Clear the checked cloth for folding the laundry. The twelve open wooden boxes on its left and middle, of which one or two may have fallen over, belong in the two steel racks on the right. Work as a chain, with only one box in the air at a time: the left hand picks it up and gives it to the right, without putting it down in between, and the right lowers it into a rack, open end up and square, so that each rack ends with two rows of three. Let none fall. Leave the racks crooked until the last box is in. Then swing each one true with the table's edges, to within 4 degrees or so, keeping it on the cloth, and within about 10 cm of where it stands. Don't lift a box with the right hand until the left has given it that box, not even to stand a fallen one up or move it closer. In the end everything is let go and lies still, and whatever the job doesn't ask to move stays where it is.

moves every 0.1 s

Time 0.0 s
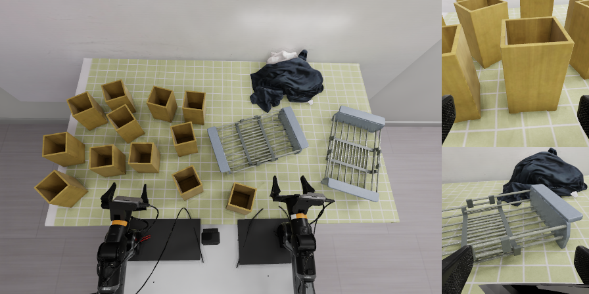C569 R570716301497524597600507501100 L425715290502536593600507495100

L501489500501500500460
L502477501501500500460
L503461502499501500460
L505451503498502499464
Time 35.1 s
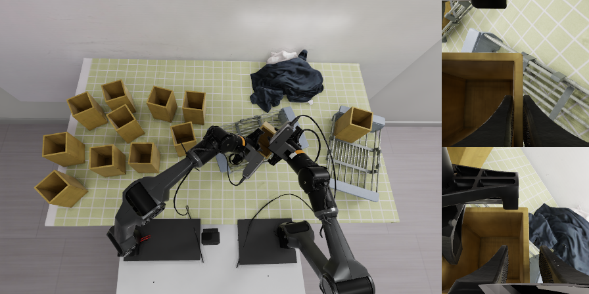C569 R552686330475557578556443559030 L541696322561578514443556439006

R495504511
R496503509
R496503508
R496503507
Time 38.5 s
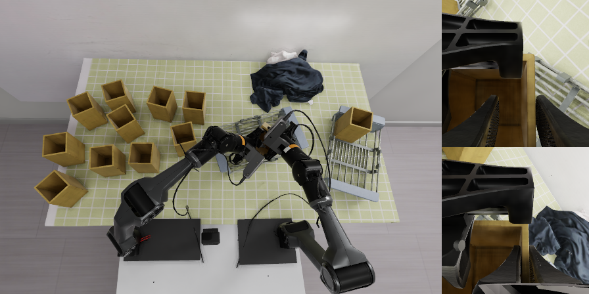C569 R549690335474557578555443560006 L541694322563576516445558440029

L499508499
R503502501 L495503498
R506506502 L491498497
R516505507501503500495 L484490496
R525503512501506500495 L479481495
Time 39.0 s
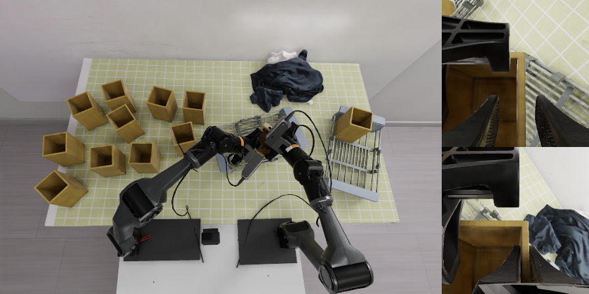C569 R551691336475557578557444560006 L539693321562577515444557439029

R535496513501509501495 L474482498498498501500
R540489511501511502495 L472487501496496500500
R542483510500512503495 L471493502494494500500
R530486506500508502495 L478497502495495500500
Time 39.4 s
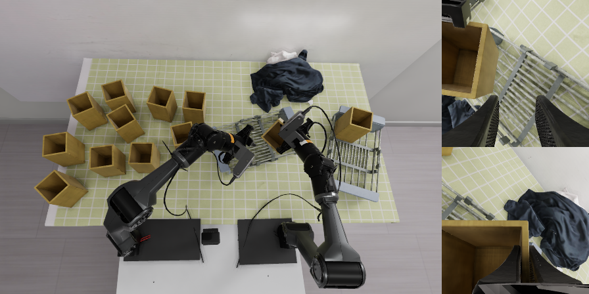C569 R564689341484556581565444552006 L531688321562577515447555436029

R529487504499508502495 L478498502495494501500
R533487502499509503495 L477499502494493501500
R539485502499511503495 L474499503493492500500
R530488501499508502495 L479499502495493500500
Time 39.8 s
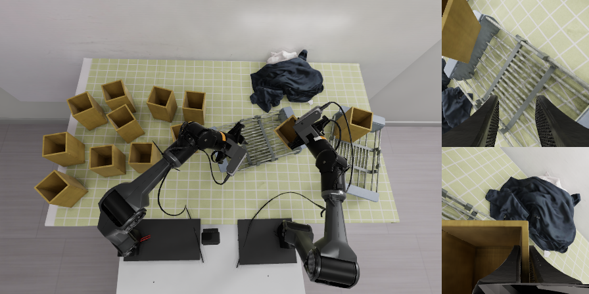C569 R575685342492557582572446544006 L524688322561578515452552429029

R530488500499508502495 L479500503495493500500
R533488499499509503495 L478501503494493500500
R539486499499510504495 L476501504494492500500
R530489499499508503495 L481500503495493500500
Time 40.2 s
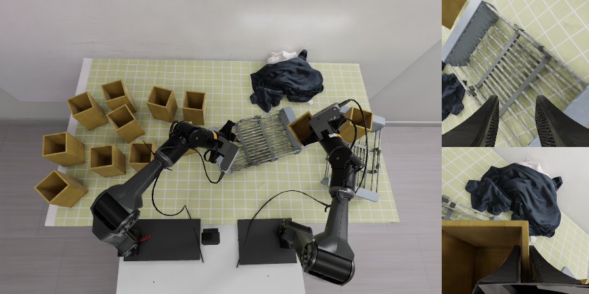C569 R587681343499557582578449536006 L518688323560578516457548423029

R530489499499508503495 L481501502495493500500
R533488498499508503495 L480502502494493500500
R539487497499510504495 L477503503493492500500
R529489497499508504495 L481502502494494500500
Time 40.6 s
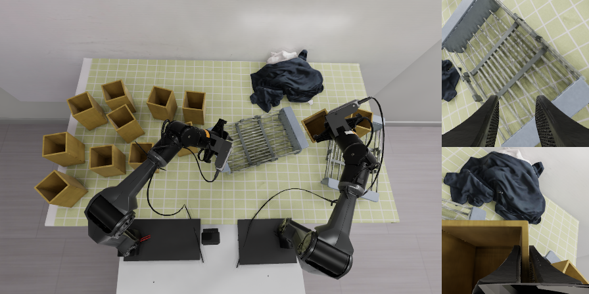C569 R598677343506558581582451529006 L512688324559579517464544418029

R529490497500508504495 L481502502494494500500
R533489496500508504495 L480502502494493500500
R539488496500510504495 L477503502494492500500
R529490497500507504495 L482502501495493500500
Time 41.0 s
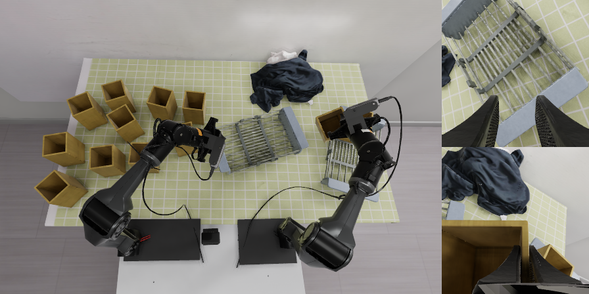C569 R610674342513558580586453520006 L506689325558580517470540413029

R529490496500507504495 L482502501495493500500
R532490495500508505495 L480503502494493499500
R538488494500509505495 L477504502493492499500
R529491495500507504495 L482503501494494500500
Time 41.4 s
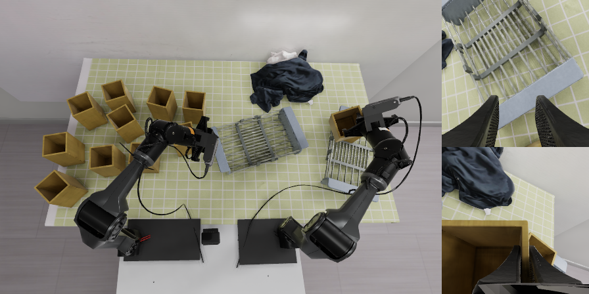C569 R622671342519559579589456512006 L500690327557580518477536409029

R529491495500507504495 L483503501494494500500
R532491495500508505495 L481503501494493500500
R538490494500509506495 L478504501493492500500
R529493494500507504495 L483504500495494500500
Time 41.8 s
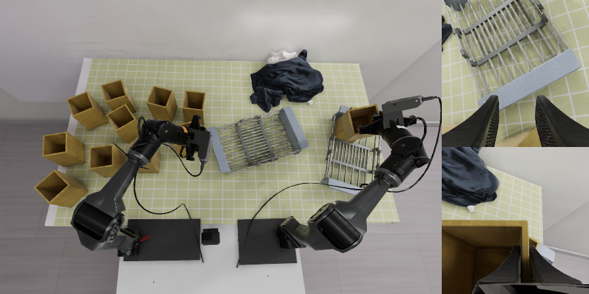C569 R633668341523560577591460504006 L494691328556581518484531406029

R530494493500507504495 L483504500495494499500
R533494493500507504495 L481504501494493499500
R540493492500509505495 L478504502493492499500
R530495493500507504495 L483503500495494500500
